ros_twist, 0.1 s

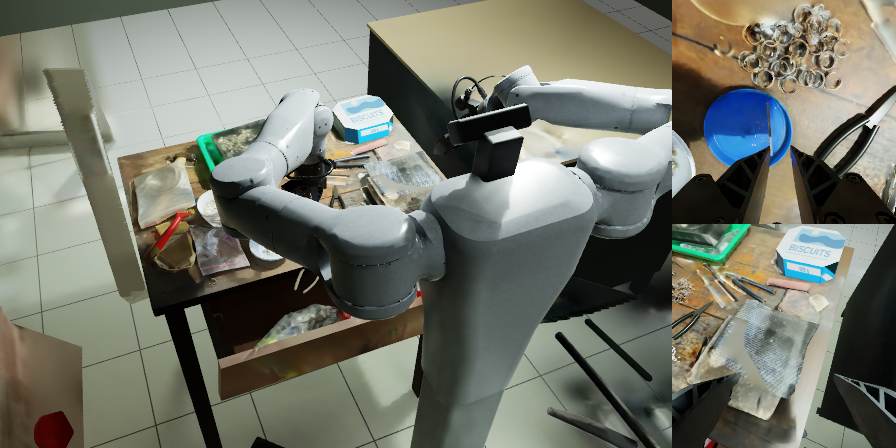R 467 -222 150, 57 21 -79, 34 -94 -1, 78. L 498 100 41, 0 -1 -100, 34 -94 1, 17. Camera -481 446 984, 67 -27 -69, -38 -92 0

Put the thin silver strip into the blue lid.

right_twist: {linear: {x: 0.005, y: -0.012, z: 0.011}, angular: {x: 0.00, y: 0.00, z: 0.00}}
right_gripper: {position: 0.078}
left_twist: {linear: {x: 0.000, y: -0.007, z: 0.002}, angular: {x: 0.00, y: 0.02, z: -0.07}}
left_gripper: {position: 0.015}
